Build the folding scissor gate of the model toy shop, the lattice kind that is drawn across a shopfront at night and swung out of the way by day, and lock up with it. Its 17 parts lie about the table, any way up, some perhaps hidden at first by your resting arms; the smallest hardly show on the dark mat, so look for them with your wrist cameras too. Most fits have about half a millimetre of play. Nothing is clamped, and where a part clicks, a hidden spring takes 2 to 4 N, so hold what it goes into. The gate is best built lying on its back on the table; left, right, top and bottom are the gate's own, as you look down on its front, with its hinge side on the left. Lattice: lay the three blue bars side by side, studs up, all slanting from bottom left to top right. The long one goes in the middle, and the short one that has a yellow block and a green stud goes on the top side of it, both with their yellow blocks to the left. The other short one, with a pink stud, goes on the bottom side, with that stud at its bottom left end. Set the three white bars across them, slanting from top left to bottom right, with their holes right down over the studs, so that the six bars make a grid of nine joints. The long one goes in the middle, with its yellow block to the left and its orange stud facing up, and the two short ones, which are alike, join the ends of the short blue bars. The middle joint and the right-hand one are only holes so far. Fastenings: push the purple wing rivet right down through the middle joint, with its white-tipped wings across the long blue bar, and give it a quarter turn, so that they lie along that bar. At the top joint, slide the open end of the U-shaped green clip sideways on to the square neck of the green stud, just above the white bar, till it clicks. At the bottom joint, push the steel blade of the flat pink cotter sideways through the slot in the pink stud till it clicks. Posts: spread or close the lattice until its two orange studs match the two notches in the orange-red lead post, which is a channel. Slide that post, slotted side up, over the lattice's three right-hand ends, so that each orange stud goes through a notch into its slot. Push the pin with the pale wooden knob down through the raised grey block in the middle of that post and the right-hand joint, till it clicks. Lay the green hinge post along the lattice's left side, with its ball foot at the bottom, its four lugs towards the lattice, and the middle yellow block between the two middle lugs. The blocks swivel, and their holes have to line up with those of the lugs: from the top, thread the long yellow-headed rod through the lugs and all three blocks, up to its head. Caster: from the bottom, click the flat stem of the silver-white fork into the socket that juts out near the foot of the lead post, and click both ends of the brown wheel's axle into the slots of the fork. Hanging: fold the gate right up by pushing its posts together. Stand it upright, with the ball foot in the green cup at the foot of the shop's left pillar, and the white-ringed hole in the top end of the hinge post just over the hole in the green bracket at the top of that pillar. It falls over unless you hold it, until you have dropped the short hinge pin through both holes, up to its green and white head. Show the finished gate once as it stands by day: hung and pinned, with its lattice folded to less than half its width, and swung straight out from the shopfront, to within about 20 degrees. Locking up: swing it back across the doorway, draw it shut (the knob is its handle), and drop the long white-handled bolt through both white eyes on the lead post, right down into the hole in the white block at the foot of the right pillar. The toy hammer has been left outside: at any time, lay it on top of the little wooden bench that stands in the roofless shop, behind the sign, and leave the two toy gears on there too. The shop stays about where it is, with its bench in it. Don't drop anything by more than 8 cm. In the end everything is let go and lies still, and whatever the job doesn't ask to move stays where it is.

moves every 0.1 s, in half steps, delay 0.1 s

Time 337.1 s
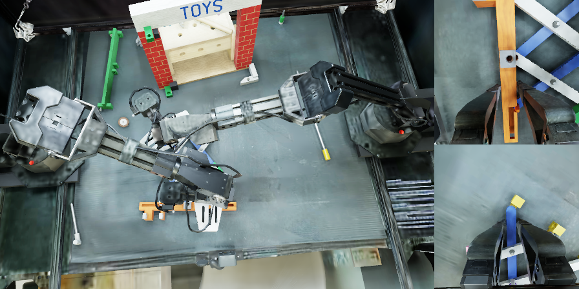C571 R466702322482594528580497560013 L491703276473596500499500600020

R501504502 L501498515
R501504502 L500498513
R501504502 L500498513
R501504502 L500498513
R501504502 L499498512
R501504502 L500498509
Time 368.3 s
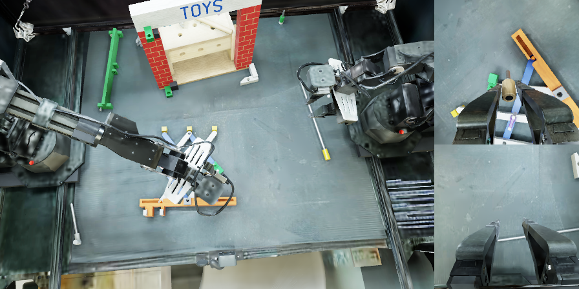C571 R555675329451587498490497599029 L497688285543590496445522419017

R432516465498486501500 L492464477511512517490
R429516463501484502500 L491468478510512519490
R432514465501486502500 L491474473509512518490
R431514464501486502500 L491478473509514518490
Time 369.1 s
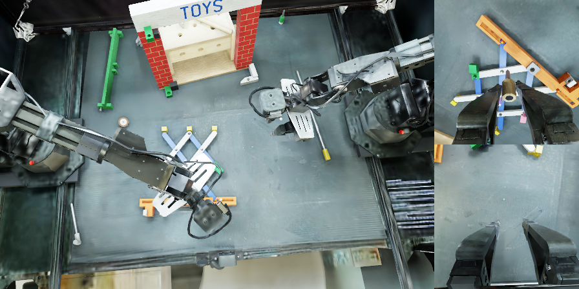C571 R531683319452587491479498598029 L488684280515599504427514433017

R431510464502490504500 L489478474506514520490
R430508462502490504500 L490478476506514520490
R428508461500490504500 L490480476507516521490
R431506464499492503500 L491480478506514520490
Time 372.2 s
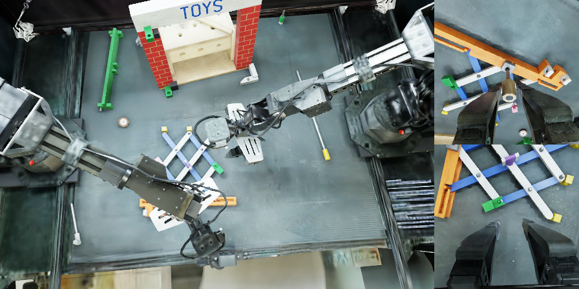C571 R505689307452587488470497595029 L482688274493599511416500446017

L502496499
L500496500
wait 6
L498506501
L497512504
L496514505
L495514503
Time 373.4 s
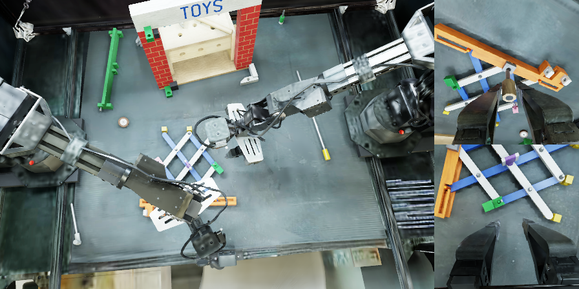C571 R505689307452587488470497595029 L482688274494599510415501447017

L495510503
L495508503
L493508504
L493508504
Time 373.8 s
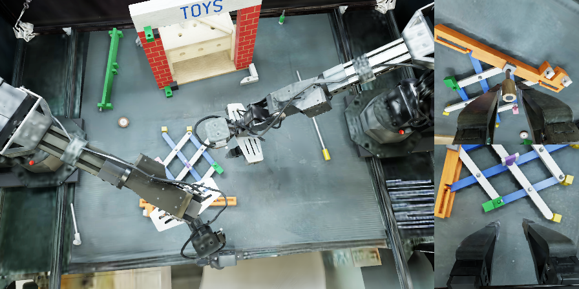C571 R505689307452587488470497595029 L482688274494599510415500447017

L496508505
L497504504
hold
hold
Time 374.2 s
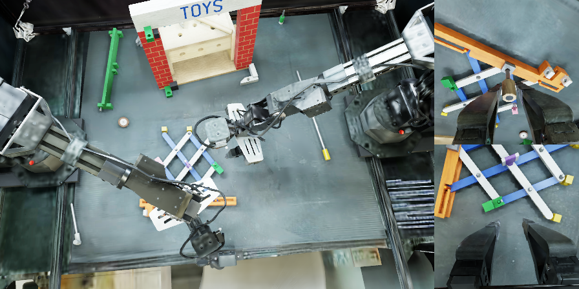C571 R505689307452587488470497595029 L481689274494599511415500447017

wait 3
L501502502
L501504502
L501504502
L500506500
L501506502
L499508503
L499508503
L499508503
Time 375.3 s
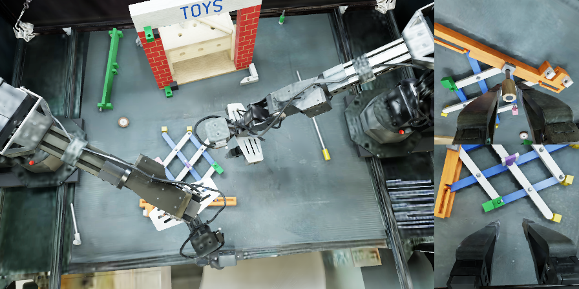C571 R505689307452587488470497595029 L481690274494599510415500447017

L499508503
L501508502
L501510502
L499512503
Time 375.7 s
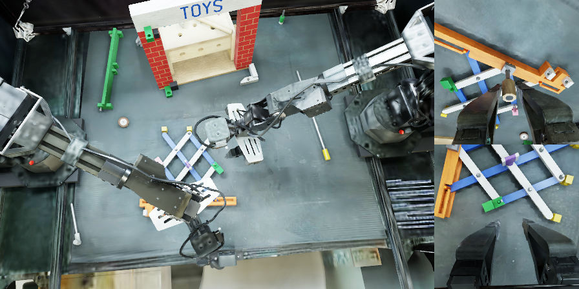C571 R505689307452587488470497595029 L482690274494599510415501447017

L499516503
L498516501
L498514501
L498514501
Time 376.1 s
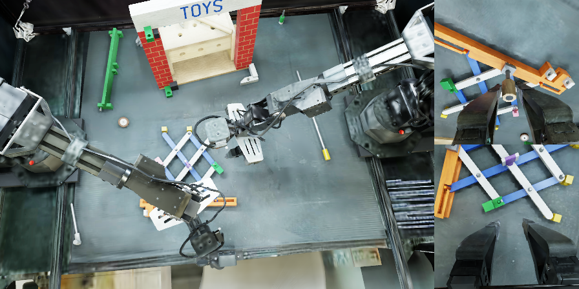C571 R505689307452587488470497595029 L482691274495599510415501447017

L498512501
L498512501
L498510501
L498508501
L501504502
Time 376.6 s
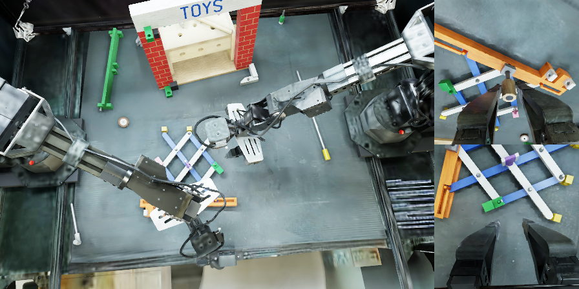C571 R505689307452587488470497595029 L481692274494599511415500447017

hold
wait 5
L500506500
L500514500
L500518500
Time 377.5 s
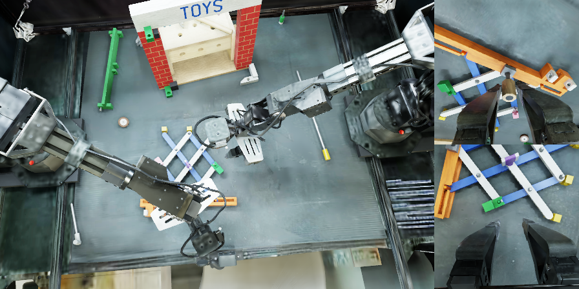C571 R505689307452587488470497595029 L482693274493599511415500447018

L499520498
L499520498
L499518498
L497514499
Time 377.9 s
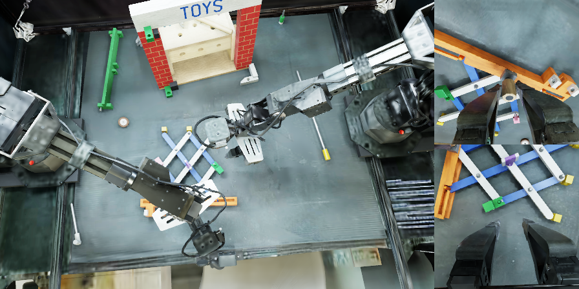C571 R505689307452587488470497595029 L482696274494599510415500447018

L499514498
L499516498
L497514499
L499514498
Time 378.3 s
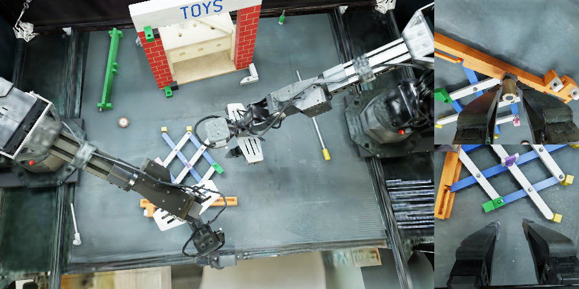C571 R505689307452587488470497595029 L482697274494599510416500446018

L499514498
L499512498
L499512498
L499512498
L499512498
L499512498
L499512498
L499514498
L499512498
L499512498
L499512498
L499512498
L499512498
L499512498
L499512498
L499512498
L499512498
L499506498
L500498500
L500500500500500500514
L500500500500500500513
L500500500500500500510
hold
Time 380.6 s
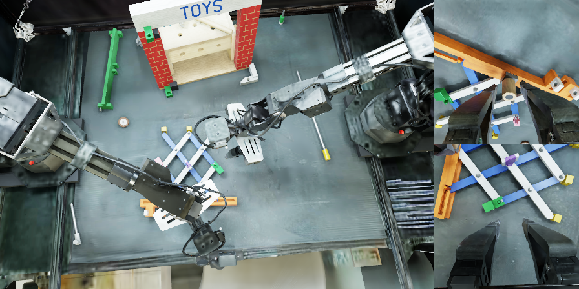C571 R505689307452587488470497595029 L482697275494599510416500446029

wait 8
L499490498
L499478498
L499456498
L505434497
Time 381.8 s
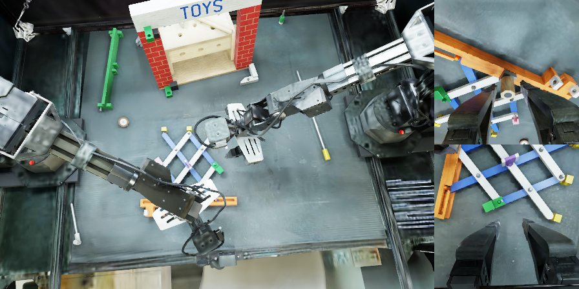C571 R505689307452587488470497595029 L480696276491599512416499446029

R515500512497512490500 L495438512499484489500
R534502523494526480500 L482454530499470485500
R544500531494536476500 L468470546500460482500
R547500534495538478500 L464480557502456483500
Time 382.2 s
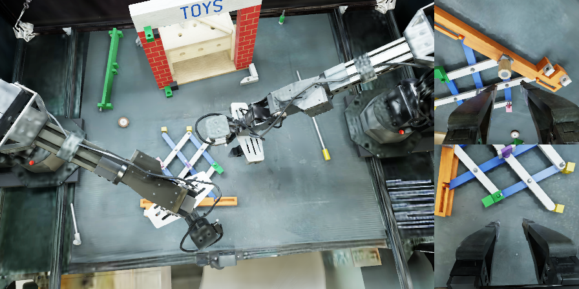C571 R509689309458590490482502598029 L477690279494599511425503434029

R550502535498538479500 L463482555501456481500
R552506538501540479500 L461484554502458483500
R552506538503540480500 L461484554501458481500
R552506538505540479500 L462484553501458481500
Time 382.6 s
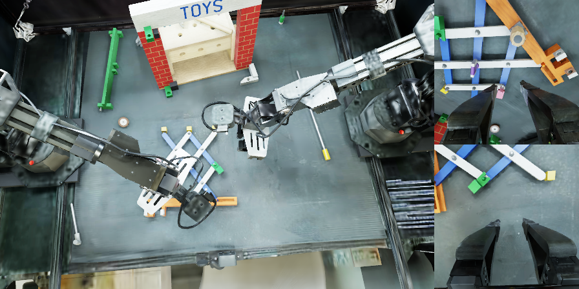C571 R517689314468595498507504600029 L471688288500599512447510416029

R553506536507540483500 L462486556500458482500
R552506534508542485500 L462488556501458484500
R551508532510542485500 L460488557501458484500
R551506528511540487500 L459488555501458484500
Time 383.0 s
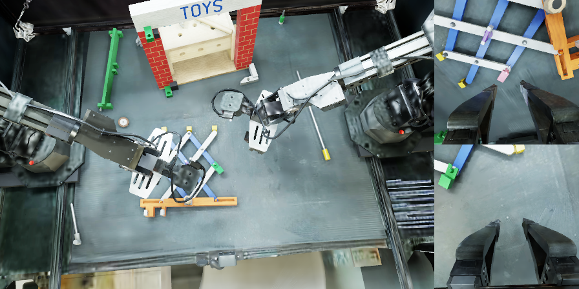C571 R525690320477597509534500594029 L464687297506599513473514405029

R551506528513540491500 L460490557502458483500
R552508529513540491500 L460492557502458483500
R554508530516538492500 L458492558501458484500
R555510532517538493500 L458492558501458484500
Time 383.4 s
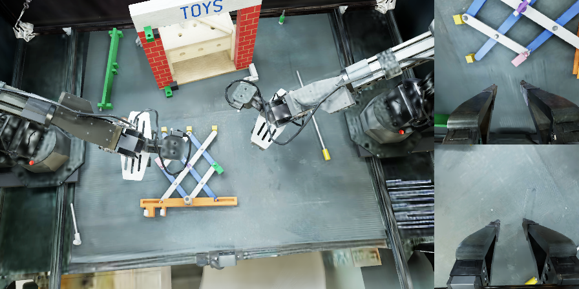C571 R533690325485597520557492582029 L458685306512598516500516401029

R561510536521538496500 L458494558501456484500
R568510539523538497500 L458494558501458484500
R571512542524536499500 L459496560501458484500
R571512542525536500500 L459500560501458484500
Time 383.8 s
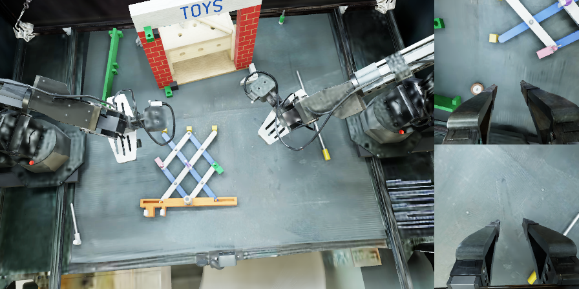C571 R543691331491594533575484564029 L451683316516597519529514405029

R571512542527534504500 L462502561501458484500
R571514542529532508500 L462504561499458485500
R572514543529530512500 L459506564501458488500
R572514543530528514500 L458508567500456491500
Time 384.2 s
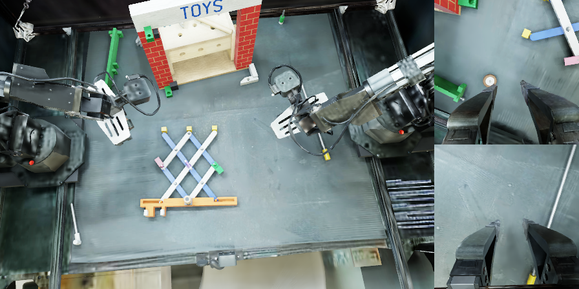C571 R554693337493588548589483543029 L445683327520595523554509416029

R573512545529524516500 L457510570499456494500
R573512545530522518500 L458512571500454496500
R571512544528520524500 L459516573500454496500
R571512544527518526500 L459518573500454496500
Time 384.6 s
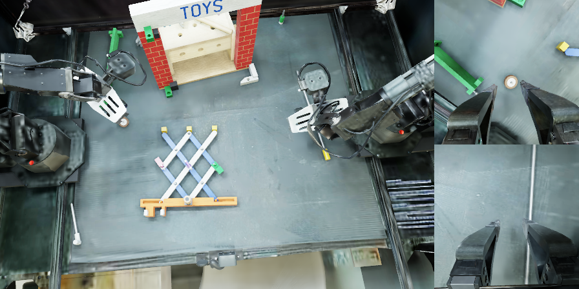C571 R565694343490579560597493525029 L438684340517594528576506435029

R549508533521510514500 L462518574500456496505
R528504524514502502500 L462520574500456496505
R516502517509500495500 L462524574501454497500
R515502515507500496500 L461524572499454498500
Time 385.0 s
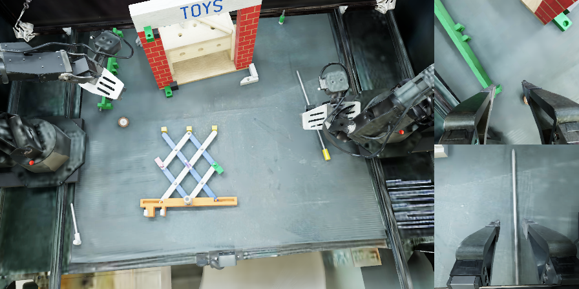C571 R569695345486574565598500521029 L432686353513594533591502459034

R514502513507502496500 L465522568499460498500
R511502512506502495500 L471518560501466497500
R510502511506500495500 L481510555503472496500
R505502506 L492506536501484497500
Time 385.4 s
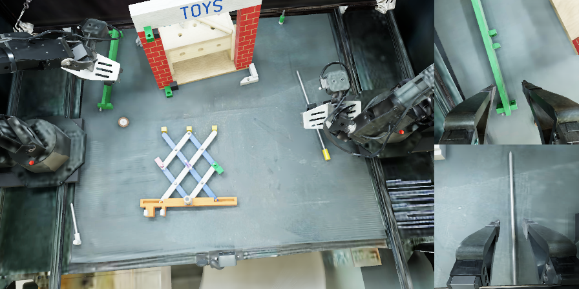C571 R570695346487573567598499520029 L426690364507594534598500481034

R505502504 L493504531502486499500
L495504530502486499500
L495504530502486499500
L494504528502490499500
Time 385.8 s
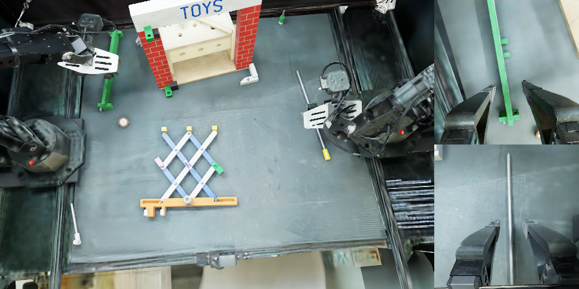C571 R571695347488573568598498520029 L424690368505594535600499490034

L496504527502490499500
L497504524502490499500
L497504524500492500500
L497502524500492500500
